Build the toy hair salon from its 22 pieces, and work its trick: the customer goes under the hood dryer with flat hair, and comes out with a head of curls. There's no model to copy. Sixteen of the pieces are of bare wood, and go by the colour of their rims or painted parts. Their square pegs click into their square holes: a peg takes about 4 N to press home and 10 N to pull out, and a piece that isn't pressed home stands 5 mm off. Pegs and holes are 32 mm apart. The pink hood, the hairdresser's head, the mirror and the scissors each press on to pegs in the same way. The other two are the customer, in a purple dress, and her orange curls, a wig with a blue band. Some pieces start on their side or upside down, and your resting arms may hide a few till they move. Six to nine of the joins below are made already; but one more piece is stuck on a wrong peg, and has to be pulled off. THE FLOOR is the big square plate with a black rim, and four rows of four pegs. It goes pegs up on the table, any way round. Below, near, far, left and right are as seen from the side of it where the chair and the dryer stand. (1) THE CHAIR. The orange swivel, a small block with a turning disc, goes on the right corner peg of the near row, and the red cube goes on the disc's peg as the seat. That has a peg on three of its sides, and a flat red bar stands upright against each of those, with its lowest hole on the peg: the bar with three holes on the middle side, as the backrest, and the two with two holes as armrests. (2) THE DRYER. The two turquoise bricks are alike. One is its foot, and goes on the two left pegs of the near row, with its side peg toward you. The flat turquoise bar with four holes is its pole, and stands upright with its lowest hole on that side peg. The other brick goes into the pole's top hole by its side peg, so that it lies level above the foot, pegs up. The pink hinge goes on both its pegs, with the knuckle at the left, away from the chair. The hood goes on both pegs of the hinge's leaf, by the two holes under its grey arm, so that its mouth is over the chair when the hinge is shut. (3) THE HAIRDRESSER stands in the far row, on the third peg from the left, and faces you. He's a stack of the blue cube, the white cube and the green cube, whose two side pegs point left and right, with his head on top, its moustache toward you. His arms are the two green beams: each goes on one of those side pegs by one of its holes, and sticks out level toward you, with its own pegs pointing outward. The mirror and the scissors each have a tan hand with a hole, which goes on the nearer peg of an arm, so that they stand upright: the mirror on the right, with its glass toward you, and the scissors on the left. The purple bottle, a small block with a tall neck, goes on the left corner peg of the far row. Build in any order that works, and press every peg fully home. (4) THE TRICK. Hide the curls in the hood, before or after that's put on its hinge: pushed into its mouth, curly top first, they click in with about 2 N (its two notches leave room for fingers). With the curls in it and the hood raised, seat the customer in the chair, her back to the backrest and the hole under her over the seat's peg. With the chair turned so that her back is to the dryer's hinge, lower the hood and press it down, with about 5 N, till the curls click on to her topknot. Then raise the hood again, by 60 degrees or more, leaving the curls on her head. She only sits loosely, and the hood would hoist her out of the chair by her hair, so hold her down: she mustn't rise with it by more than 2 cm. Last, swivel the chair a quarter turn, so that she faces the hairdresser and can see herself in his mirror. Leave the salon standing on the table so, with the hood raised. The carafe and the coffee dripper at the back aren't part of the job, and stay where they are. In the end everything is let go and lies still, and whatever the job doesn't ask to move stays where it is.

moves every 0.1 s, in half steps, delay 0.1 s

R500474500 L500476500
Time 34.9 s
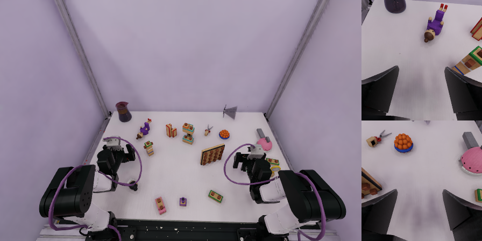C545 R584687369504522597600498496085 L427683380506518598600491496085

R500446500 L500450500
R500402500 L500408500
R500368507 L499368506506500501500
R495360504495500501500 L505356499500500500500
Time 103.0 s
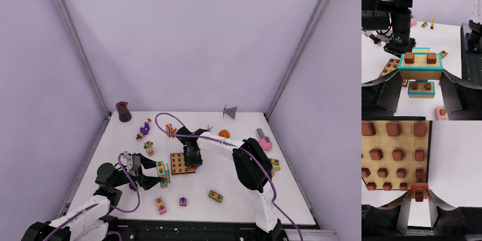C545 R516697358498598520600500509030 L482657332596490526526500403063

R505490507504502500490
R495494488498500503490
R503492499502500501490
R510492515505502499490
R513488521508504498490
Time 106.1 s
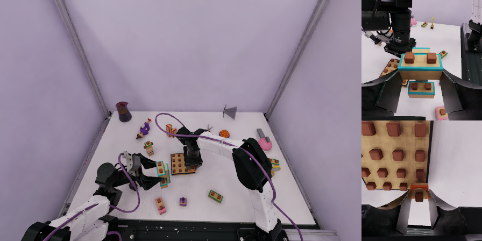C545 R516697358498598519600500509030 L482657332596490526526500403063

R498496503
R500496504
R500496504
R500496504
R498496503
R498496503
R498496503
R503512499501502498490
R506524497500504496490
R508532493500504496490
R512538491497504494490
R514542487495504493490
R518540485494502490490
R518542485494502490490
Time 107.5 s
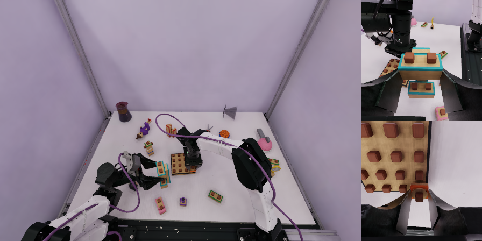C545 R516698358499598519600500507030 L482657332596490526526500403063

R520546481493502489490
R521548480493500489490
R525552477491500488490
R526552476491500488490
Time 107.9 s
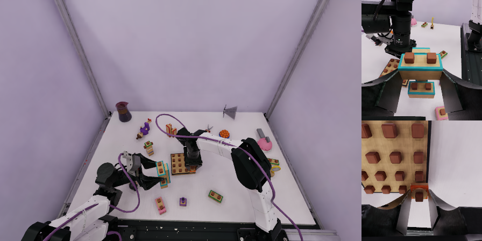C545 R516699358499598519600500507030 L482657332596490526526500403063

R526552476491500488490
R525552477491500488490
R526552476489500487490
R526550476489500487490
R526550476491500488490
R525550477491500488490
R525550477491500488490
R526550476489500487490
R514532483493500492490 L512480511498502503490
R503514490497500498490 L525458524497502505490
R493496496501500503490 L543436534497506510490
R484478504504498509490 L555430536496506511490
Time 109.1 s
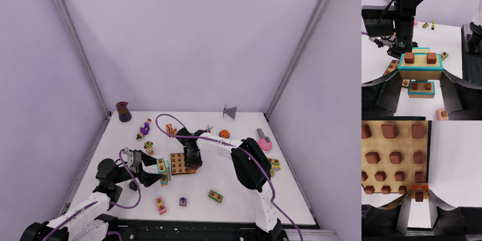C545 R516699358499598519600500507030 L484652335596491525525500403063

R484480504504498509514 L559450534493506512490
R485480503502498508506 L558470536489506515490
R485484503503498506505 L552488530489504512490
R486484501503500506500 L548488525491504511490
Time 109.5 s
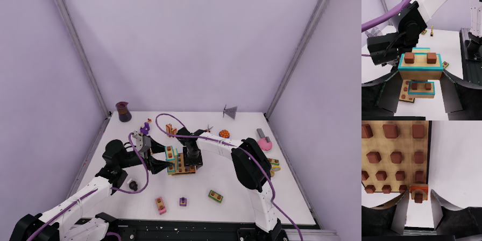C545 R516699358499598519600500507038 L493640341598494520520502402063

R488472500503500506500 L540486518496504507490
R492460498 L536484514499504506490
R494434494498492511504 L523490508
R496412491497486517500 L515498502
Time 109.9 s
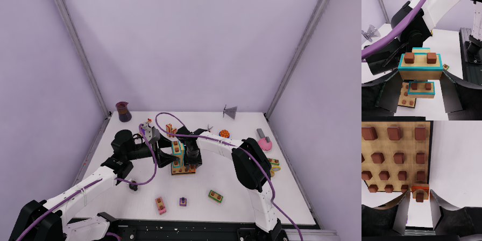C545 R515697359498598520600500507036 L499637344598498519519500402063

R497396485494470534513 L508502498
R497388477494456547511 L508502498
R500388477498444559517 L507500495
R499398469501436563511 L507498495
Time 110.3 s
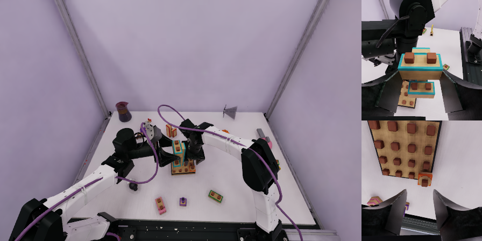C545 R514685359483597518598514517050 L499637345598499519519499402063

R494414462507430564516 L507498495
R484418463515426566510 L507498495
R479416467523426569515 L507498495
R478410471531428571509 L507498495
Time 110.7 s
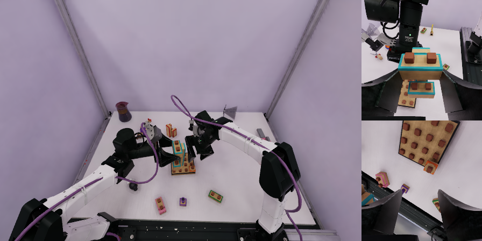C545 R517673356455589511584537540068 L499638345598500519519499402063

R478406474538430570514 L507496495
R479406472544432572508 L507496495
R478406471550434570508 L506496497
R476408470556436571500 L505496499
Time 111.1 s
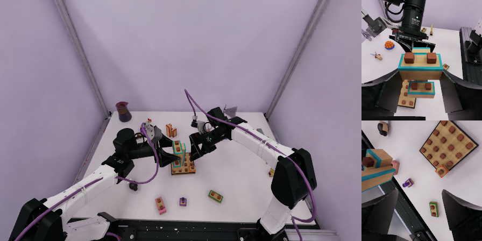C545 R517663354431572506557549565083 L499638344598500519519499402063

R469412470560438569500 L505496499
R462414469564442569500 L505498499
R455424470564446565500 L505496499
R451432469565450563500 L505496499
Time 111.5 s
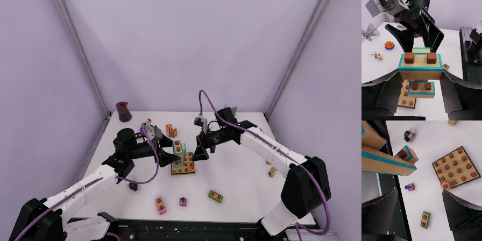C545 R515654351413550502527543586085 L499638344598500519519499402063

R443442472563454559500 L504496498
R438452471560458555500 L504496498
R435458469556460551500 L504498498
R433458464553462549500 L504498498
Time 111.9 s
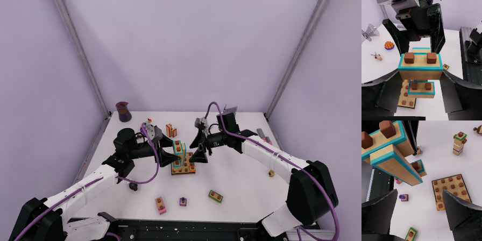C545 R509651350405531498506525597085 L500638344598500519519499402063

R439464465547466543500 L504498498
R446476466540470539500 L503498499
R455494470528476528500 L503498499
R462512474517480519500
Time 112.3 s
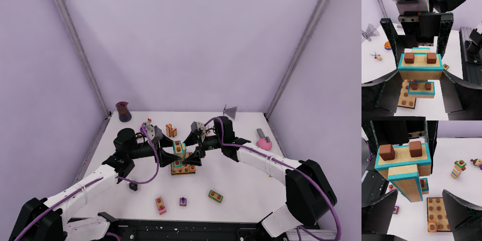C545 R500649348402516492492505600085 L500638344598500518518499402063

R476512477509486512500 L503496499
R485506478507488508500 L503496499
R492502477505488507500 L503496499
R493502475503488506500
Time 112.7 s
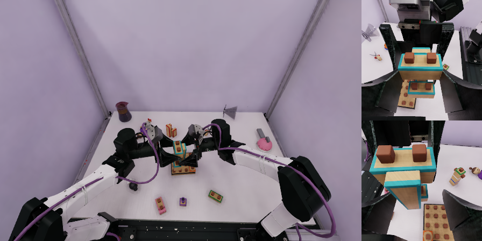C545 R497650348401512490490500599085 L500638344598500518518499402063

R494504474501488505500
R494506474501488503500
R495510472499488502500
R495510472499488502500
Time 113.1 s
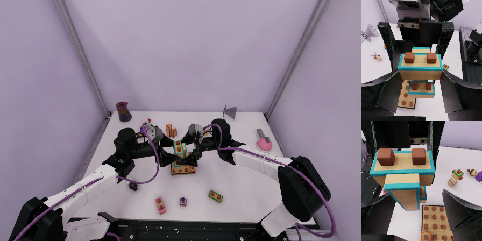C545 R497649348401511490490498599085 L500637344598500518518500402063

R495510472499488502500
R495510472499488502500
R495510472499488502500
R497510473499488502500
R498510476499490502500
R500506484499492502500
R499502490
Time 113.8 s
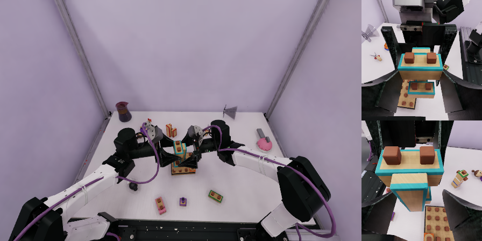C545 R497650346401511487487499599085 L500637344598500518518500402063

R498502492
R500502493
R499502495
R499502495
R499502495
R499502495
R499502495
R499502495
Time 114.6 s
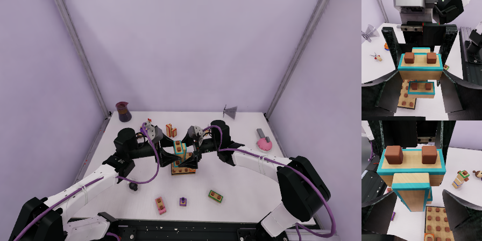C545 R497650345402510486486499599085 L500637344598500518518500402063

R500502496
R500502496
hold
hold
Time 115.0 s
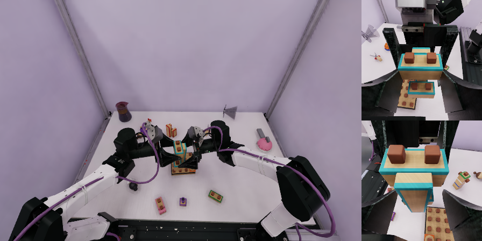C545 R496650345402510485484499599085 L500637344598499518518500402063

hold
R491508495
R484514491498496499500
R484514491
R486516496
R490512501
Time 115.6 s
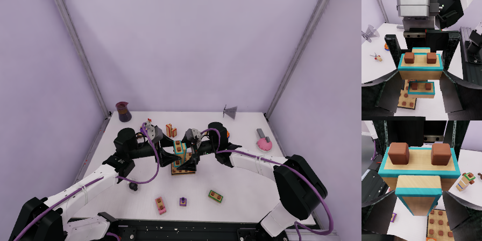C545 R494652343402510482482499598085 L500637344598499518518500402063

R489512503
R491512504
R490514506
R492514507
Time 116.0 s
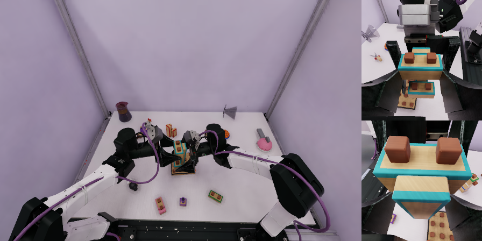C545 R493654342402510480480499598085 L500637344598499518518500402063

R491512508
R495508509
R496504511500506500500
R498500511500506500500
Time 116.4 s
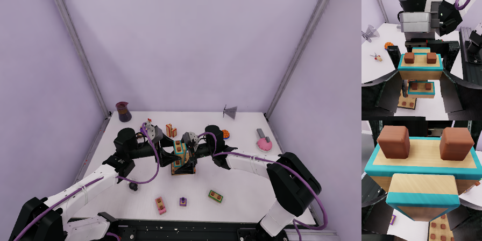C545 R492656341402509480480499598085 L500637344598499518518500402063

R498502511500506500500
R499502509498506499500
R499502509498506499500
R499502509498506499500
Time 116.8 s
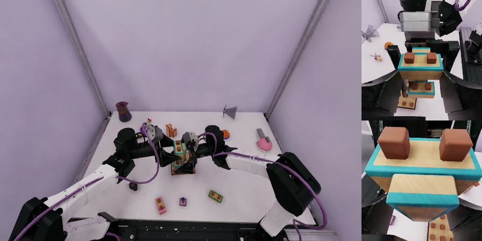C545 R492655341402509480480499598085 L500637344598499518518500402063

R499502509499506497500
R499504509499506497500
R499504509499506497500
R499504509499506497500
R499502509499506497500
R499504509499506497500
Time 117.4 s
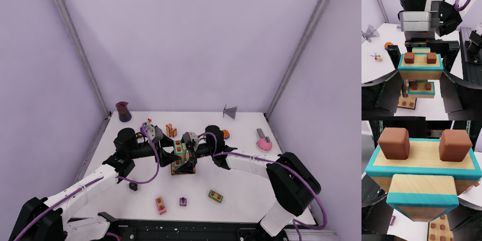C545 R492655342402509480480499598085 L500637344598499518518500402063

R499502509
R500502507
R500502507
R500502507
R500502507
R500502507
R500502507
R501502505
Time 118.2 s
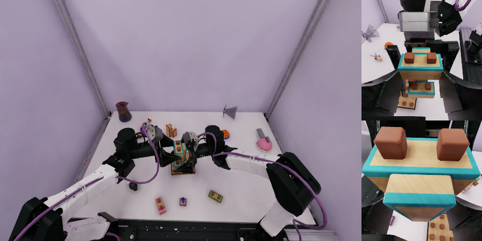C545 R492655342402509481481499598085 L500637344598499518518500402063

R500502504
hold
hold
hold
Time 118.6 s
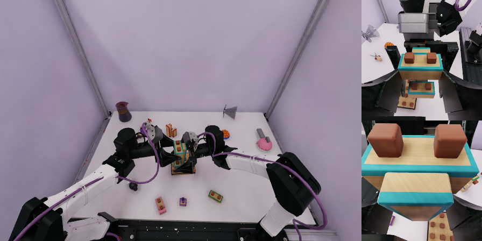C545 R492656342402510482482500598085 L500637344598499518518500402063

hold
R502498501500500500460
R502498501500500500460
R501498503502500501460
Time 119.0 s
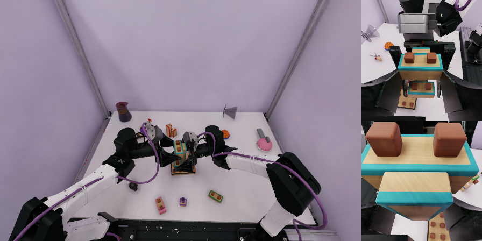C545 R492656343402510483483500598068 L500637344598499518518500402063

R500496500502500501460
R500496500502500501460
R500496500502500501460
hold
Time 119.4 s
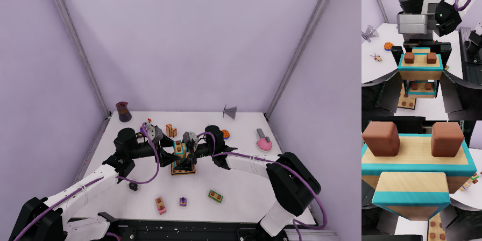C545 R492656343402510483483500599063 L500637344598499518518500402063

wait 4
L498500499500500500523
L498498499500500500523
L498498499500500500522
hold
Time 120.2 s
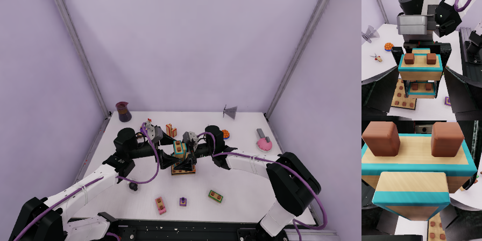C545 R492656343402510483483500599063 L500637344598499518518500402083

L484504495
L470506492
L443506486
L420510479
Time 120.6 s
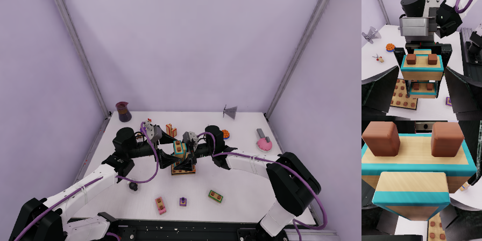C545 R492656343402510483483500599063 L499635345598498519519502402085

L416504498487488515500
L422502520473476526500
R501506503498510496490 L437522545463466541500
R499512509493522492490 L440550560458458549500
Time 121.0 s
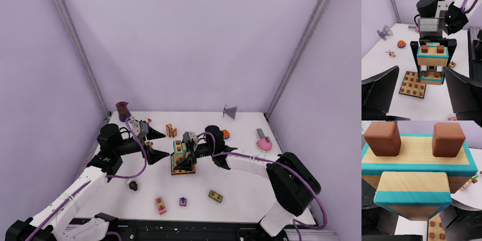C545 R492656343402510484484500599063 L487628348596501528528506404085

R500524516490542485490 L446618559453460554500
R501528522487556483490 L447668552450464554500
R505530528488572481490 L452678535456472549500
R507532541487582483490 L458658524467478541500
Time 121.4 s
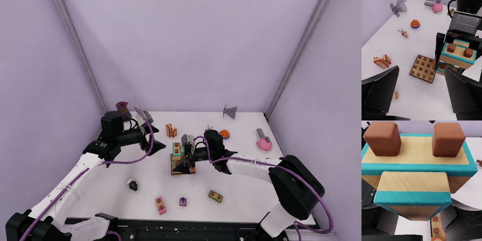C545 R491661343401517499499503600063 L481636359587525543544501410085

R509536549488590484490 L465636517476484534500
R513534558489594487490 L470626513479490529500
R515532562494598490490 L474616508480492527500
R519524564499600495490 L479608504482494524500
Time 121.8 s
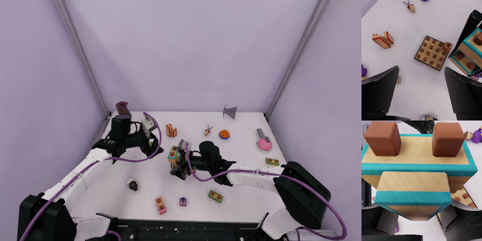C545 R491669345410530531535507594063 L476652364577542548552502414085

R520520565503602499490 L480594498484496521500
R522522566507602504490 L484584495485498519500
R524526567510600506490 L487568495487498515500
R528524564514596508490 L491560492486500513500
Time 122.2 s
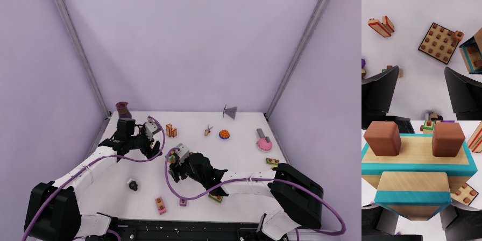C545 R491676348431536563568502573063 L473663367571551548554503416085

R525508561518590513490 L494548487489500507500
R516488560523584520490 L496538484488502505500
R509476556525578524490 L497532482489502503500
R509476549525572524490 L499530481490502501500
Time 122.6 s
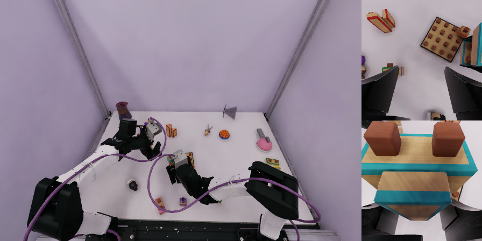C545 R494685353460535585589494545063 L472666368569554548555504417085

R511480541524564523490 L499530481490502501500
R512486535525558521490 L499530481490502501500
R512496528521546519490 L499530481490502501500
R509506524517538519490 L499530481490502501500
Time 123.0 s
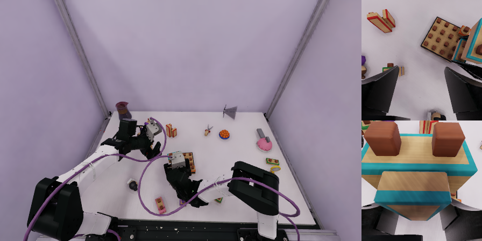C545 R495686357481526595597493521063 L472666368568554548555505417085

R508508518513528517490 L500530479490502501500
R503504515511520518490 L501526482490502501500
R497494512511516518490 L501516487493502500500
R496486511509512517490 L501510491
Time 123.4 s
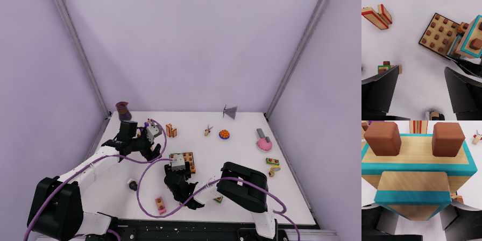C545 R496690358490522597599493512063 L472668367568556547555503416085

R497484510508510514490 L501508491
R495486509506510513490 L501508491
R498488508505510512490 L501508491
R498490508506510510490 L501510491
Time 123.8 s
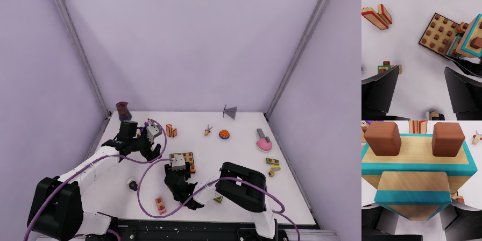C545 R496690358490520597599495511063 L472668367568556547555503416085

R496490507506508510490 L501508491
R496490507506508510490 L501508491
R496490507506508510490 L501508491
R498492508504508509490 L501508491
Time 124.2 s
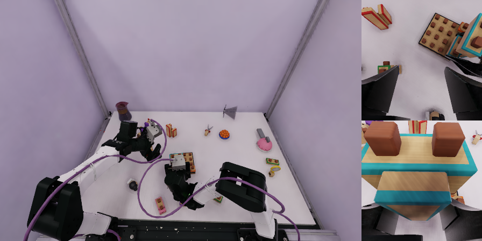C545 R496689359490520598599496511063 L472668367568556547555503416085

R498492508505508507490 L501508491
R499492506505508507490 L501508491
R499492506505508507490 L500508493
R499492506505508507490 L501506494
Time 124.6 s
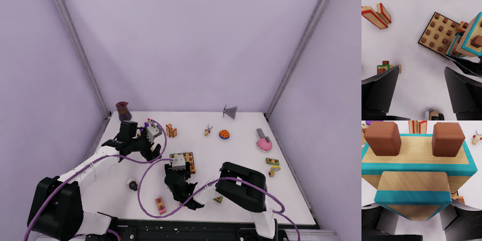C545 R496689359490520598599496511063 L472669366568557546555503416085

R499492506505508507490 L500504496
R498492508505508507490 L502502497
R497492505505508507490
R497494505503506506490 L502502497
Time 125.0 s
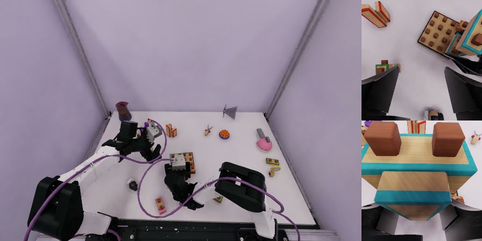C545 R496689359492519598600497509063 L472669366568557546555502416085

R498494503501504505490
R498496503501502505490
R496496502
R496496502
R498496503
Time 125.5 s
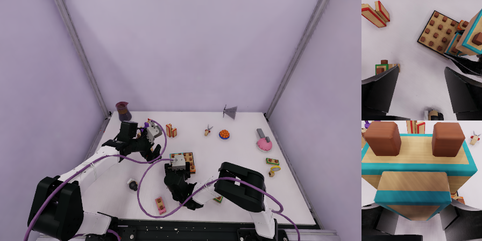C545 R496689359493518598600498508063 L472669366568557546555502416085

R498496503
R498498503
R498498503
R498502503
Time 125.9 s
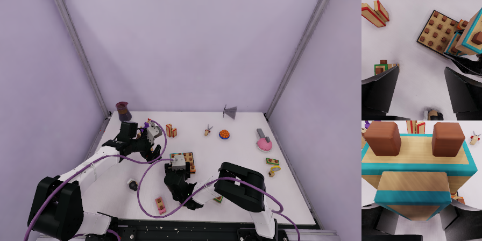C545 R496689359493518598600498508063 L472669366568557545555501416085

R498506503
R498510503
R498512503
R498510503
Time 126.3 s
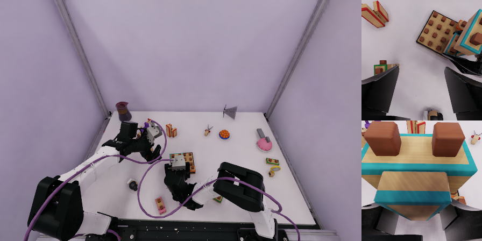C545 R496690359493518598600498508063 L472669365569557545554501416085

R498508503
R498504503
R498502503
hold
